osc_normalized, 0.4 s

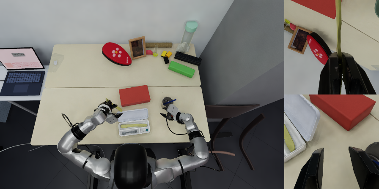R 317 -168 106, 41 74 -53, 88 -48 1, 34. L 334 139 219, 68 -9 -73, -32 86 -40, 4. Camera 73 -30 1009, 36 -1 -93, 1 -100 1

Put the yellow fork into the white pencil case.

[0.000, 0.000, 0.000, 0.000, 0.000, 0.000, 0.16, -0.088, -0.081, -0.139, -0.381, 0.185, 0.169, 1.00]
